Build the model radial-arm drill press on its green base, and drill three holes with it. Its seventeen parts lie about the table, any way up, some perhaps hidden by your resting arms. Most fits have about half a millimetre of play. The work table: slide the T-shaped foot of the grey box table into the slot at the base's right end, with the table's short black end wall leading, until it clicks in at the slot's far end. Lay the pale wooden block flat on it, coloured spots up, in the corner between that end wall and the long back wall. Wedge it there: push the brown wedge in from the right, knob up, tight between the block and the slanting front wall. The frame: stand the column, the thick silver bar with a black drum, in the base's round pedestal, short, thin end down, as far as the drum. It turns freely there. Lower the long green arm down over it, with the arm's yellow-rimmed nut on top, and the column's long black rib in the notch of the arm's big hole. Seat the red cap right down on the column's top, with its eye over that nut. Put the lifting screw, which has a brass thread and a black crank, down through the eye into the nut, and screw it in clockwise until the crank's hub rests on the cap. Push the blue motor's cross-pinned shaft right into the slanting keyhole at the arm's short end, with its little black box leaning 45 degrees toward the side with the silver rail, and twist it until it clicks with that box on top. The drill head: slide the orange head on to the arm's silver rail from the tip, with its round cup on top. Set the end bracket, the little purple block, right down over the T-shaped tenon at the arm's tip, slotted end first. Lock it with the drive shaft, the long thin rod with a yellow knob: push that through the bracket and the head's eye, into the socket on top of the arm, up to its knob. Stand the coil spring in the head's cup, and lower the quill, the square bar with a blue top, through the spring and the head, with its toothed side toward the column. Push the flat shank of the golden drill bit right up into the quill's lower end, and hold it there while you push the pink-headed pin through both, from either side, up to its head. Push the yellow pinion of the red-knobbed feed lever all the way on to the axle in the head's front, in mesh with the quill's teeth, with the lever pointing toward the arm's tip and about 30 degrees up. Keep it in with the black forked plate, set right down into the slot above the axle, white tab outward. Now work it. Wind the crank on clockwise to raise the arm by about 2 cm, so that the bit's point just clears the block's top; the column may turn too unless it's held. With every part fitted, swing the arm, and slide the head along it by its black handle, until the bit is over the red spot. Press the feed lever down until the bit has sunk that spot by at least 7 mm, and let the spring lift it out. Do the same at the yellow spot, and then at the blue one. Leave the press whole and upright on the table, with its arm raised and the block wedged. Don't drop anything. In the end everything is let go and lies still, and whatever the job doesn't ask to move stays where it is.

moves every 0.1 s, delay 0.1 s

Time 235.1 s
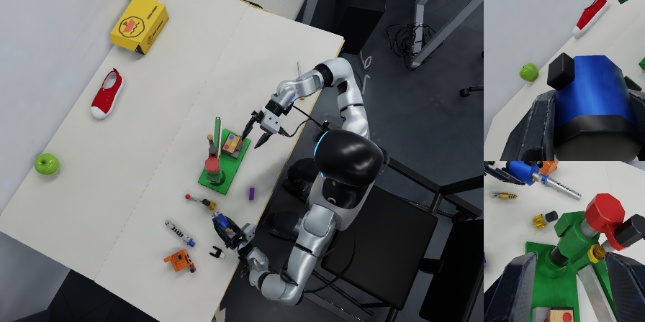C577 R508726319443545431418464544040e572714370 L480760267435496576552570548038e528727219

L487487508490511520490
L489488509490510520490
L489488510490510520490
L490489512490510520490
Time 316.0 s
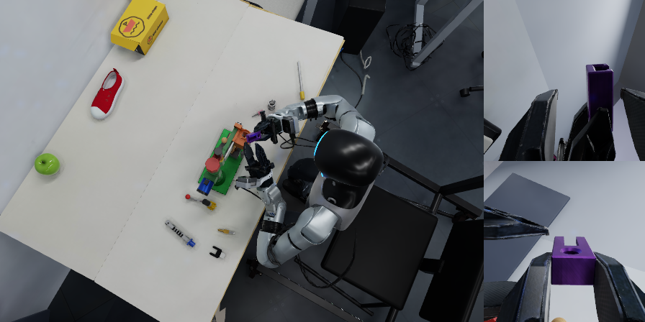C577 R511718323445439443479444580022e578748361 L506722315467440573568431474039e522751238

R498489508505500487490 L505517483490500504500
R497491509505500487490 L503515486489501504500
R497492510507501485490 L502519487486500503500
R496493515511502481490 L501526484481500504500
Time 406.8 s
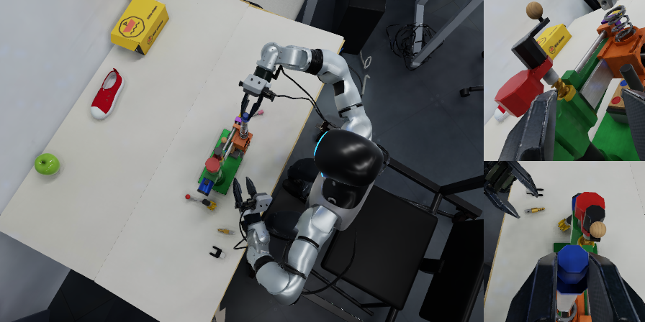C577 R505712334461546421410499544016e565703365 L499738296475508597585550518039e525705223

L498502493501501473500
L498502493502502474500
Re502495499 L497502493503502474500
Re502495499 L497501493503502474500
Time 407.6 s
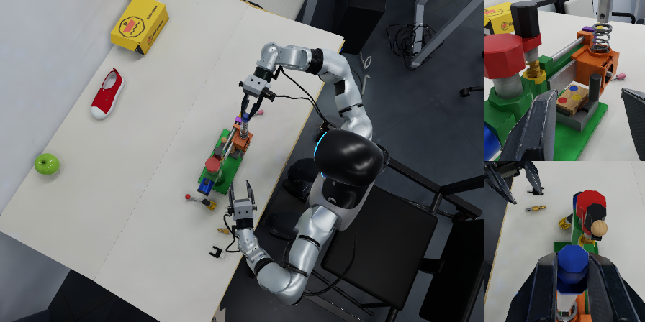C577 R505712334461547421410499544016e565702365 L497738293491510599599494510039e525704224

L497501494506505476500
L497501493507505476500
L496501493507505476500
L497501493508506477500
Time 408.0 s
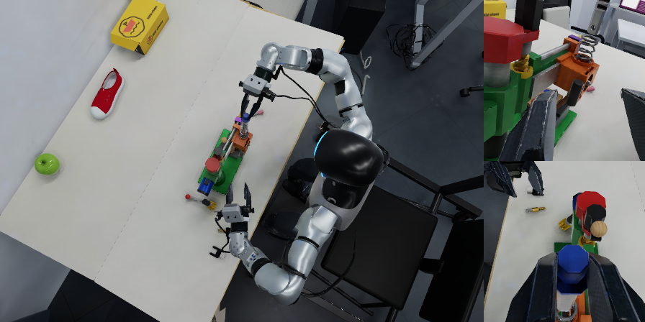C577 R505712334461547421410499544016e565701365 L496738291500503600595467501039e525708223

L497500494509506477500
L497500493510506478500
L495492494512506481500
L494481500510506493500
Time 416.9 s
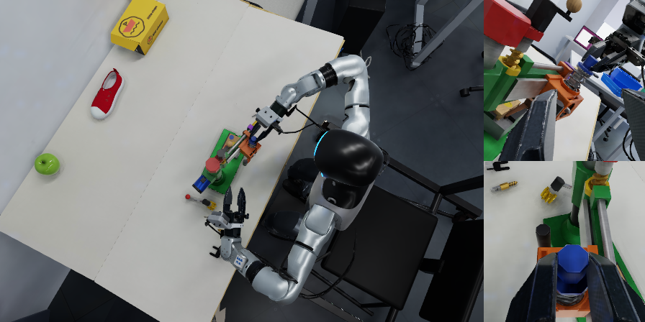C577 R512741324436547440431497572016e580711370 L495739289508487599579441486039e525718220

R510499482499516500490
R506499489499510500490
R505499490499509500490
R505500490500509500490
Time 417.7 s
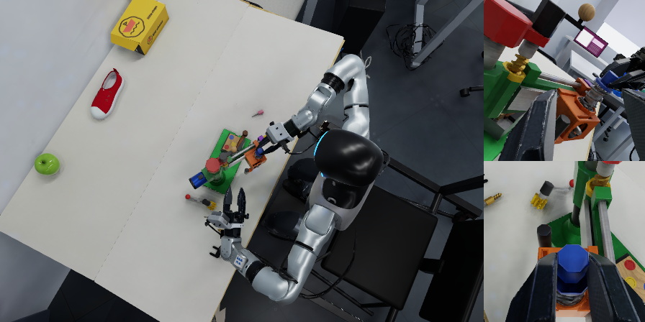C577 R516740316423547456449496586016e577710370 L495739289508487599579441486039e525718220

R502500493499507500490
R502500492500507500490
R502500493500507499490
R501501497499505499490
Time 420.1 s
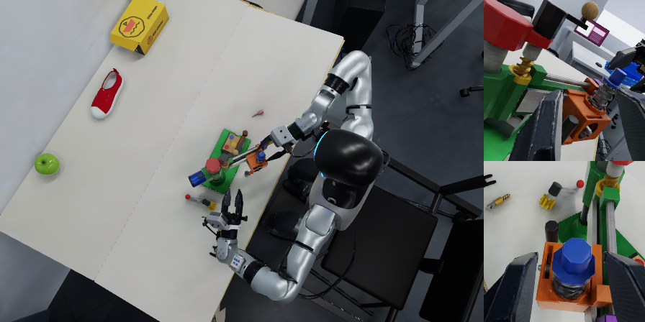C577 R519738314427546450443497582039e581701368 L493739287515492599586451483032e524720221

R506487508499478502500 L499514492490509520500
R506487509499478503500 L500512493491510521500
R505487511499478503500 L501513494492509520500
R492487520499483506500 L501515493492509519500
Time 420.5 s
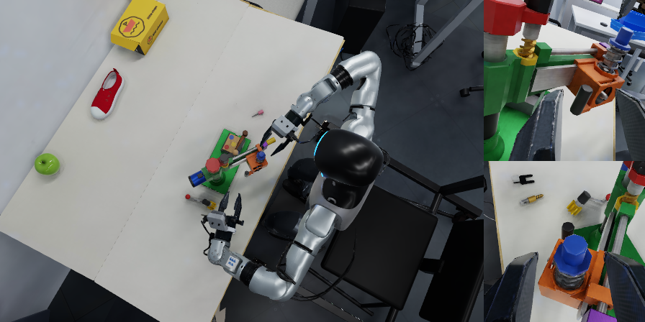C577 R522735317442544431423498563039e586702368 L494743285526508596593471477032e523723222

R480487527499487510500 L501514494493509518500
R479490525499492509500 L500511495495506513500
R478495527499497509500 L501510495496506512500
R476499530498501509500 L501509496496506512500
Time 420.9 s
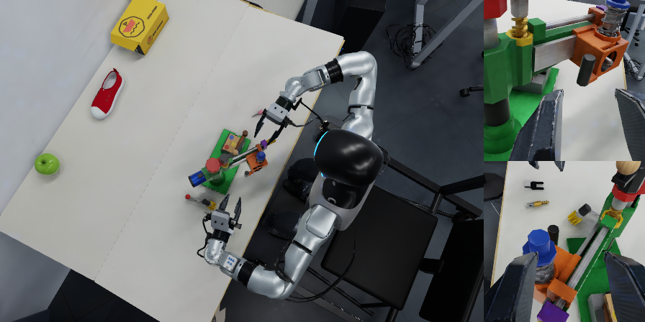C577 R516733325448538423416491553039e583704369 L494747284532520593595486471032e522724222

R473501533498503510500 L501509496496507513500
R477504535499504510500 L501510495495507513500
R481508537499505509500e492518504 L500510495495507513500
R484510537499506508500e494519503 L500510495496507513500
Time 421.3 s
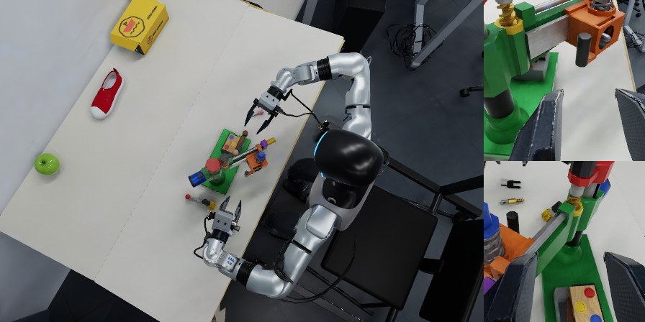C577 R509738336443532425418487556039e579708370 L495750282536530588593499463032e522725223

R488509536499506507500 L500510495496507513500
R491509535500507507500 L500511495496508513500
R494514535500507505500 L500510495495508513500
R498517533500507503500 L500510495495508513500
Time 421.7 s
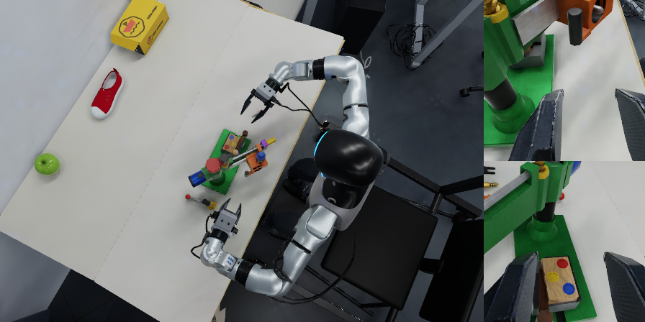C577 R507746349436530429424484563039e577715370 L495753281538541583588512453032e521726224

R502520533500508502500 L500511494495508513500
R504520532499509501500 L499510495496508513500
R507520529499509500500 L499511495496508513500
R509521528499508499500 L499510495495508513500e497496502
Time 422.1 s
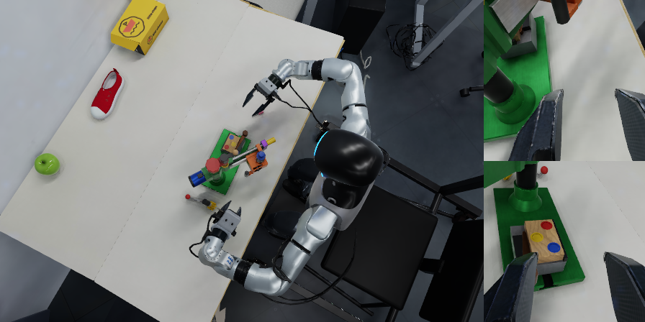C577 R509755357431531434428486568039e578720371 L495756279539551577581521445032e520726224

R511522527499508499500 L500510494495508512500e497495502
R513523526499509499500 L499511494495508512500
R516523525499509498500 L499511493495508512500
R516522524499509497500 L498510494495508513500
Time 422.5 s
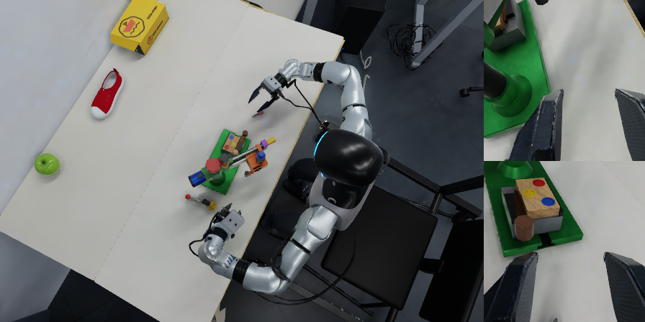C577 R515765364428533440434490574039e579725370 L496760277538561570571529436032e519725225

R518522522499508497500 L498510494495508512500
R520524521499509496500 L497510494496508513500
R521523520500508496500 L497509494496508512500
R523523518500508495500 L497509494495509512500e497495502
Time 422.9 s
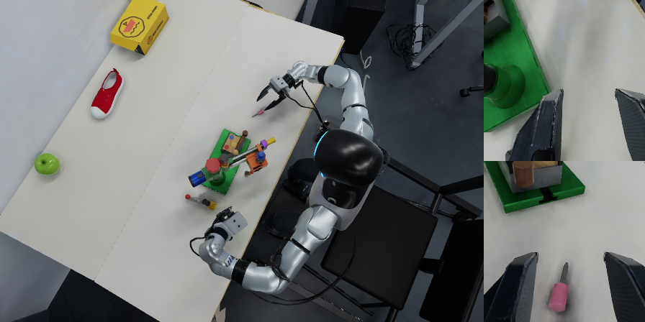C577 R523775370425537445439496579039e582730369 L496763274535570562560534428032e519725225

R525524517499508495500e513514496 L496508495495509512500e496494503
R526524515499508495500e514514496 L498510493494509511500
R514511512500506498500 L498513491493510513500
R504500509502503500500 L496513490492511515500
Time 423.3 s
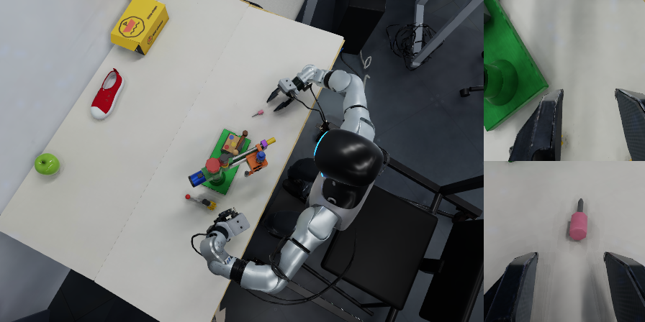C577 R531784373424541450446502584039e585735368 L495767272531578554547537420032e518724226

R500497506 L494512489491513517500
R500498506 L493510489491514518500
R500497506 L492509489491514518500
R500498505 L492509489490514517500
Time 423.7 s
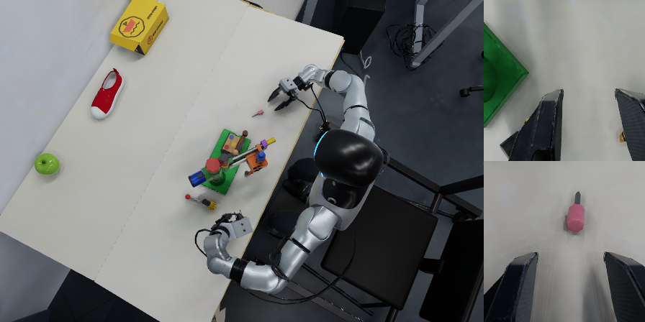C577 R531783373424542450446501584039e585735368 L493771268522589540526535410032e518724226

R500498504 L492509488489513516500
R499498503 L491508488489513516500
R500498502 L491507488489513516500
L492505490490512514500
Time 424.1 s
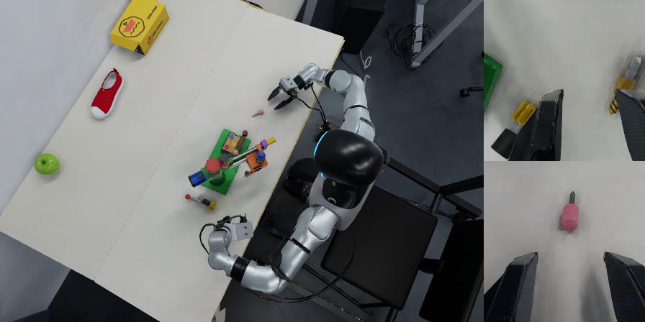C577 R531783374423542451446500584039e585735368 L491775264510596526506525403032e518723225

L493503493492509511500
L494501494492508510500
L494501493492508510500
L494501493491508510500
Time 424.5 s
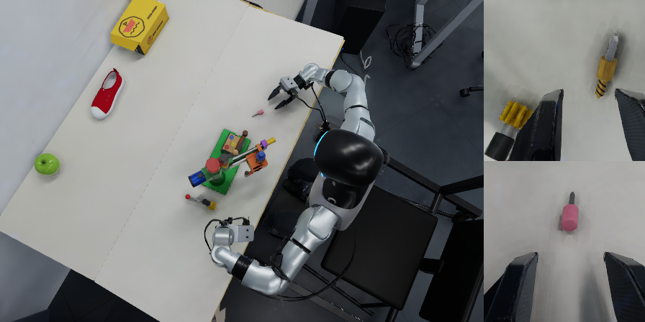C577 R531783374423542451446500584039e585735368 L490776261501599515492515401032e519723225

L495501494490509512500
L497500495488510513500
L498499497491507510500
L497498501496503506500
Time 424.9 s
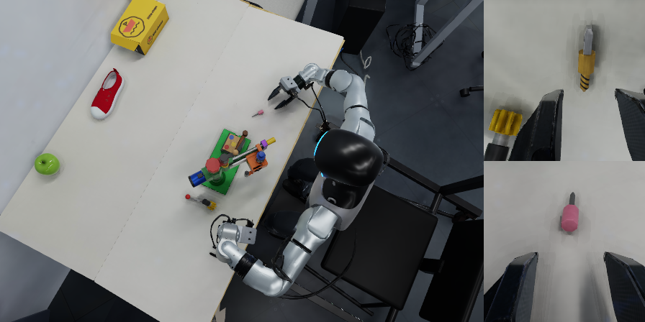C577 R531783374423542451446500584039e585735368 L490777259489599504480502402032e520722224

L497499500
L498499500
hold
hold
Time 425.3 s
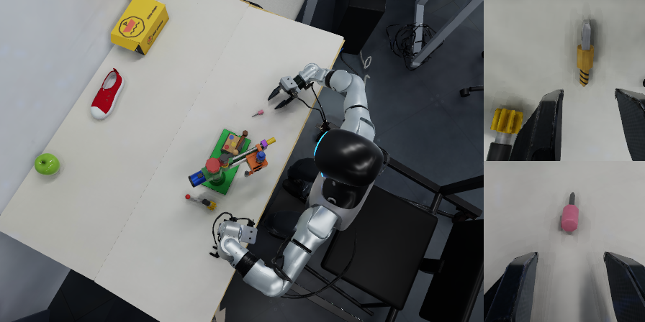C577 R531783374423542451446500584039e585734368 L489777259488599503480501402032e520722224

R498502499500502500491
R495503497500503500491
R494505495500503499494
R494505494499503499500
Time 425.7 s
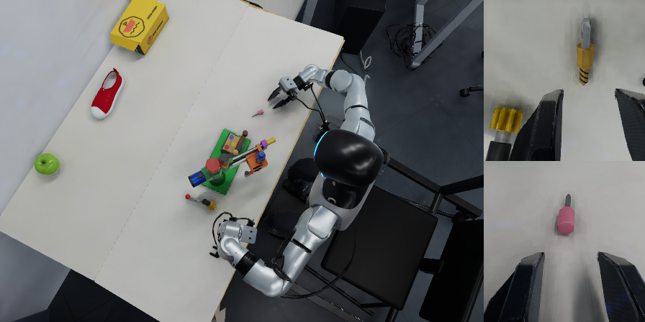C577 R530783374422541454449500586031e586734368 L489777259487599503480501402032e520722224

R494505495500503499500
R494504495500503500500
R494505494500503500500
R493504494
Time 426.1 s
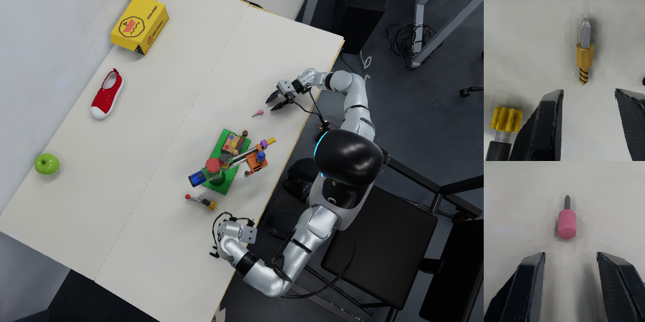C577 R528785372419541457453500588031e586734368 L489777259487599503480500402032e520722224

R493505494500503499500
R495504495
R495503494
R494503496
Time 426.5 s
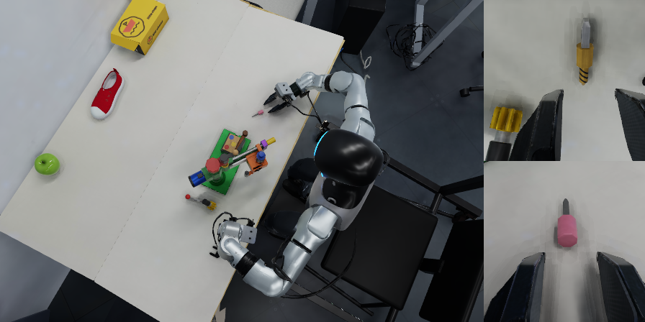C577 R526786371418542460456501590031e586734368 L489777259487599503480500402032e520722224

R492504495
R493505495
R493504496
R493504496
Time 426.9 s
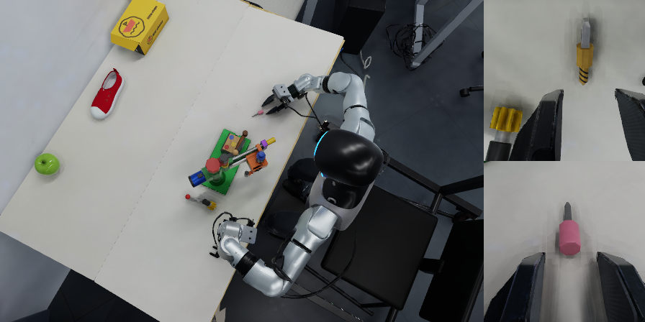C577 R524787370418541460456501590031e584735368 L489777259487599503480500402032e520722224

R492504495
R493504495
R495503497
R497502498
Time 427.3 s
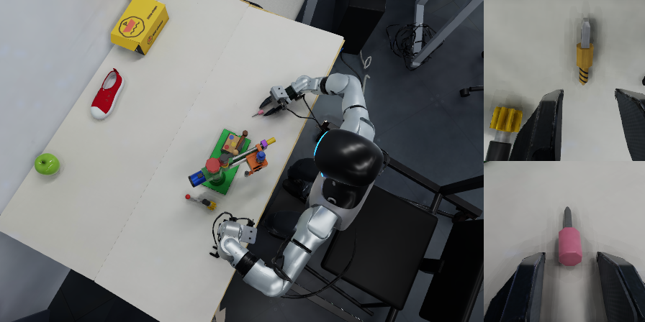C577 R522788369418542460456501590031e583736368 L489777259487599503480500402032e520722224

R498501498
R498500498
R498500498
R498500498
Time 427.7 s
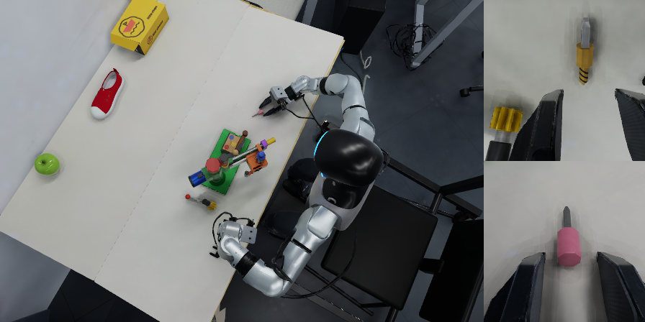C577 R522788369418542460456501590031e583736368 L489777259487599503480500402032e520722224

hold
hold
hold
hold
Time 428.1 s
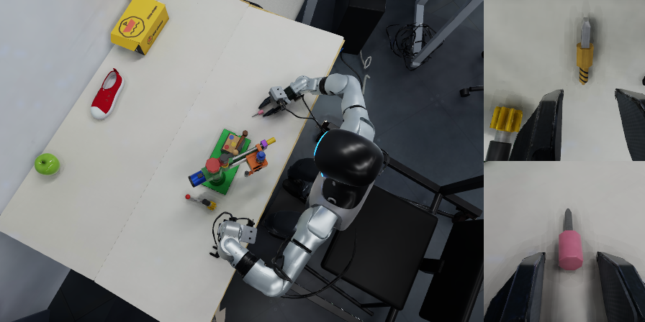C577 R522788368419542460456501590031e583736368 L489777259487599503480500402032e520722224

hold
R500500500500500500469
R500500500500500500469
R500500500500500500483
R500500501500500500488
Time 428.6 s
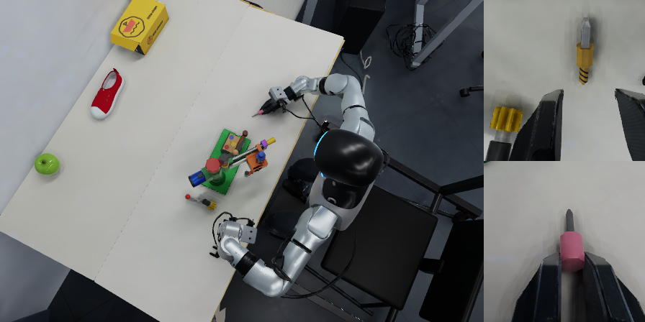C577 R522788368419542459456501590012e583736368 L489777259487599503480500402032e520722224

R500500500500500500488
R501500500500500500488
hold
hold
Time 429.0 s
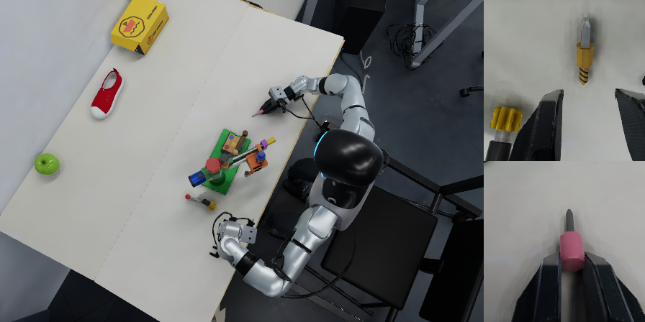C577 R522788369419542460456501590012e583735368 L489777259487599503480500402032e520722224

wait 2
R501489501499500500490 L500500499
R502478501497500500490 L500501499499501500500
R505475501490502498490
R507479499482503496490
R507485498477504495490 L502502499
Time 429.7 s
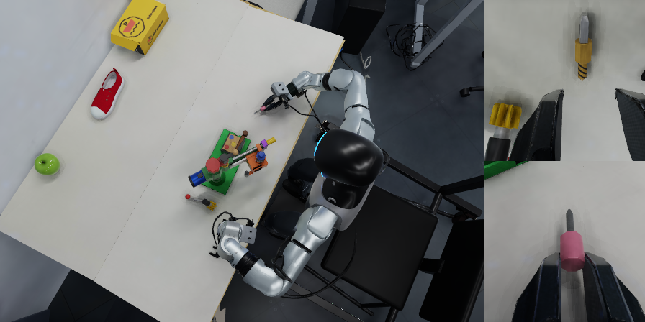C577 R524782369420541457457510590012e585731369 L488777259486599503480500402032e520722224

R507487498477505494490 L502501500
R507490496477505494490 L501501500
R508491494477504494490
R507491489476503494490
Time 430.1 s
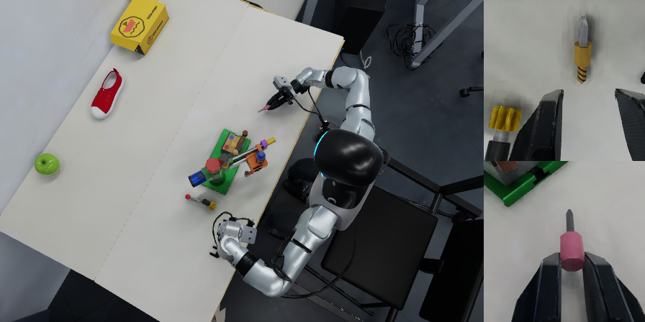C577 R528779368421536451463537586012e587728370 L489777259487599502480500402032e520722224

R507490486477502493490
R506490480477500493490
R505490475477499493490e509501499
R504488468476498494490e510502498
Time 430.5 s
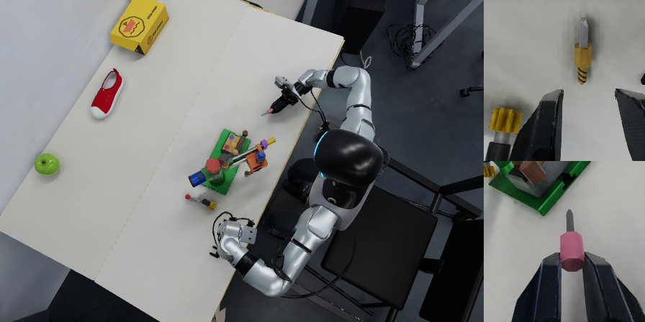C577 R531777362423529443469561573012e589727370 L489777259487599502480499402032e520722224

R503485463477497495490
R500483458482496496490
R500486457485497496490
R500488457487497496490
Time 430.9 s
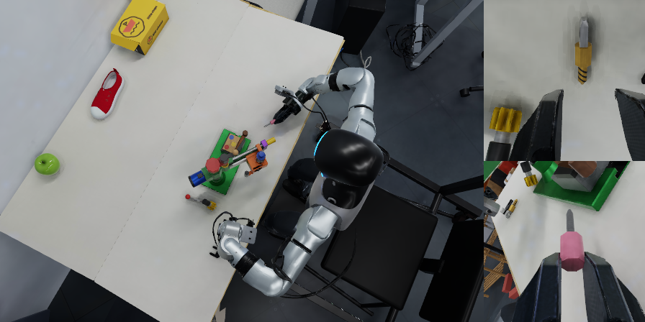C577 R532773349427521435472578556012e592727369 L489777259487599502479500402032e520722224

R499489457490497497490
R499490457492498497490e509505497
R499491459494499497490e510507497
R497490470497498499490
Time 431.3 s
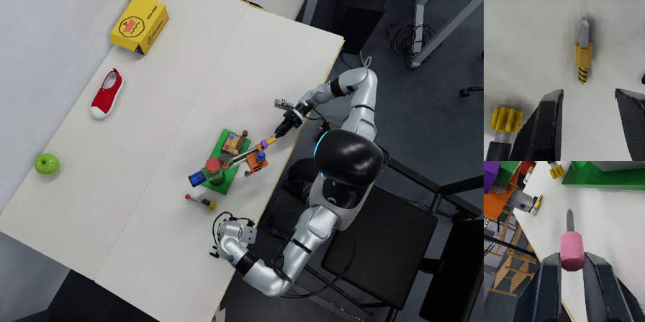C577 R533771335429518432477585547012e593727369 L489777259487599502479500402032e520722224

R494489475
R496493477499498500490
R497494476
R497494480
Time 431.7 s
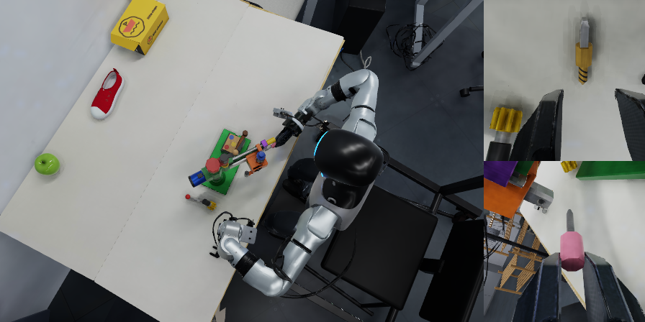C577 R532769328430519431477585547012e595728368 L489777259487599502479500402032e520722224

R497495483499500500490
R498496486e504508497
R499496487e504509497
R498494488
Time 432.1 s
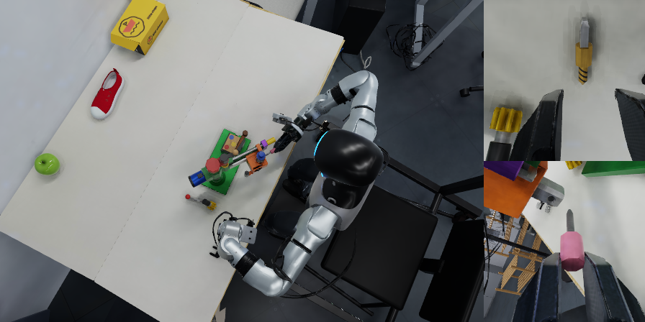C577 R531769323430520432479586546012e595730368 L489777259487599502479500402032e520722224

R497493488
R499495488499498500490
R500496491
R500496494
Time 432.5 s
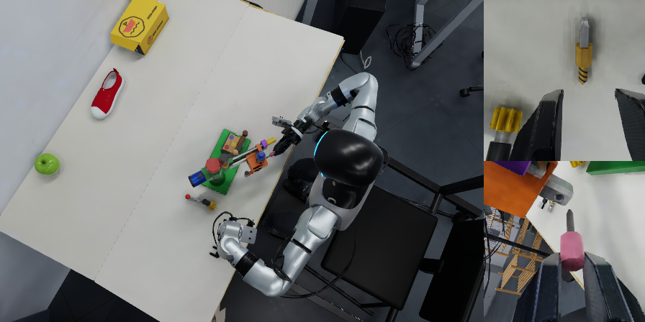C577 R531768321431521431479586547012e595731368 L489777259487599502479500402032e520722224

R500496495
R500496495
R499496496
R499496496
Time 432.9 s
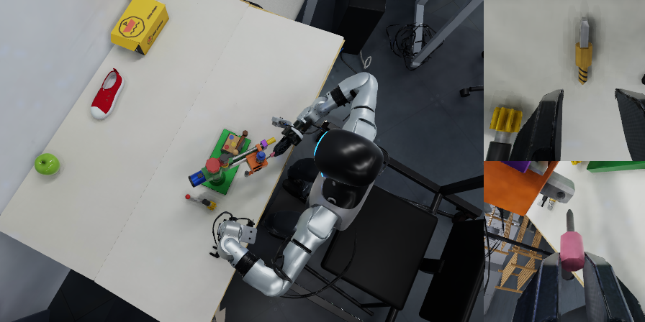C577 R531768321431520431478586547012e595731368 L489777259487599502479500402032e520722224

R499497497
R500498498
hold
hold
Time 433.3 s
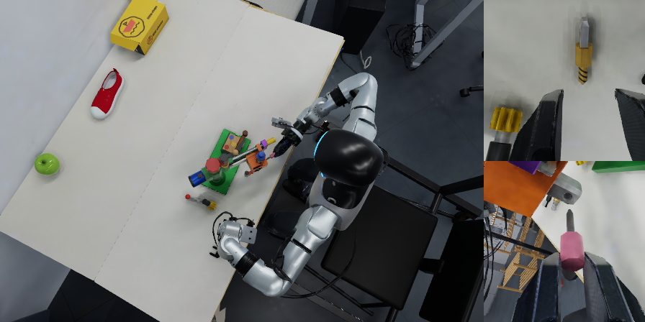C577 R530767320431519430478586546012e595732368 L489777259487599502479500402032e520722224

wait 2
L500503500
L500506500
L499509499
L498509498
L499507499
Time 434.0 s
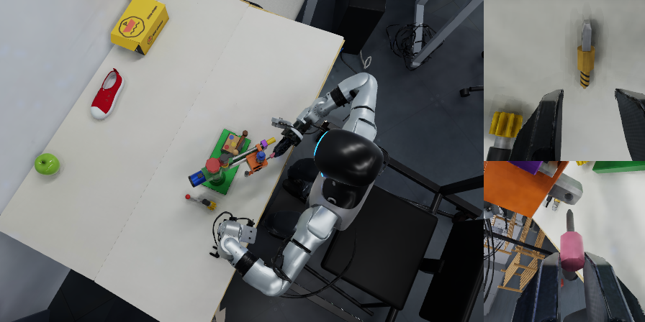C577 R530767320431519430478586546012e595732368 L489779259487599503479500402032e520724224

L499507499
L499507499
L498508499
L498508499
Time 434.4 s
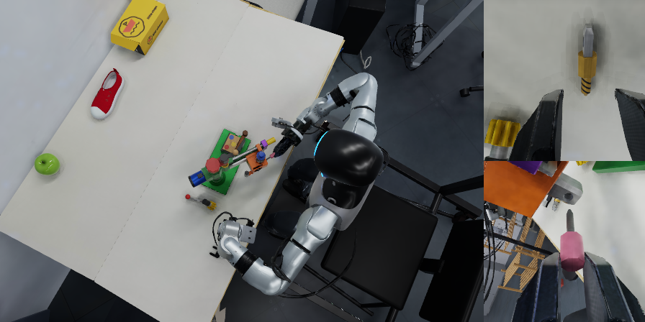C577 R530767320431519430478586546012e595732368 L488781259487599503480500402032e519725225

L499507499
L499507499500500500500
L498507499
L499509499
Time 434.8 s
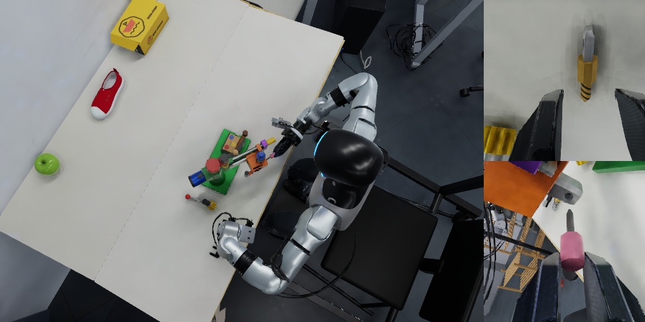C577 R530767320431519430478586546012e595732368 L488784259488599503480500402032e519727225

L498509499
L499506500
L499506499
L499507500
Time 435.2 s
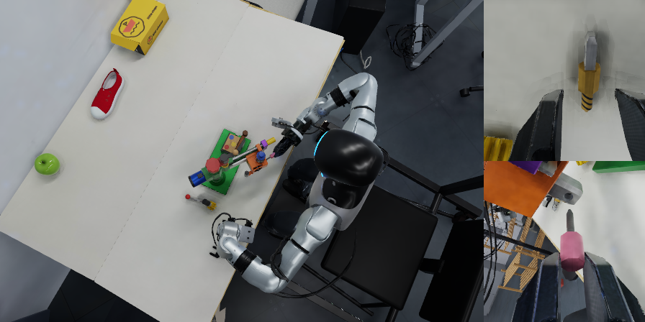C577 R530767320431519430478586546012e595732368 L488787259488599503480500402032e519730226

L498509500
L498509499
L498506499
L499503499
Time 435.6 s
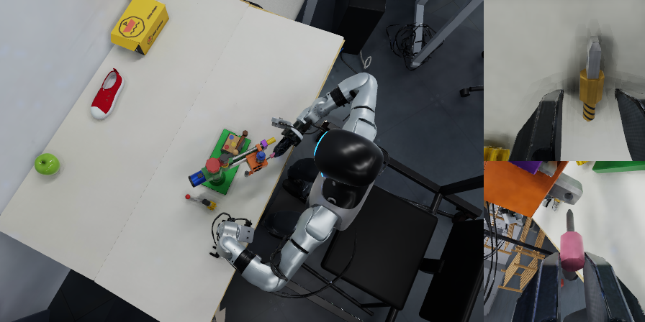C577 R530767320431519430478586546012e595732368 L487789260488599503481500402032e519731226

hold
hold
hold
L500500500500500501468
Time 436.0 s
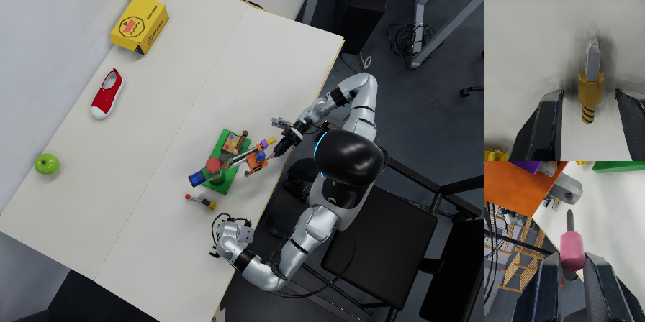C577 R530767320431519430478586546012e595732368 L487789259488599502480500402032e519731226

L500500500500500500468
L500500500501500500481
L499499500501500500488
L499499500500500501488
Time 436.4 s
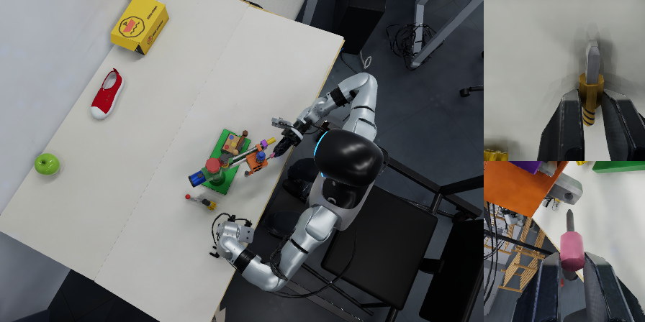C577 R530767320431519430478586546012e595732368 L488790260488599503480501402012e519731226

L499499499500500501488
hold
hold
hold
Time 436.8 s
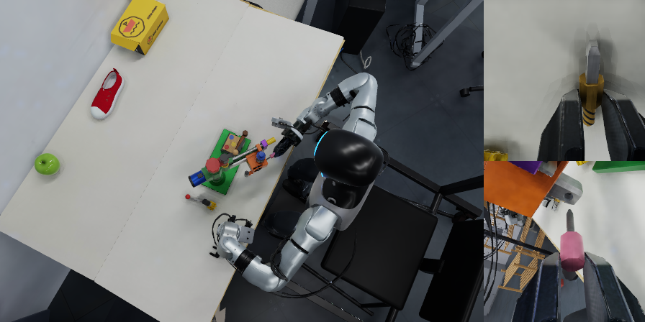C577 R530767320431519430478586546012e595732368 L488789259487599503480501402012e519730226

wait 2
L503488499501498499490
L505476498502497498490
L513475499508492494490
L519482501513488490490
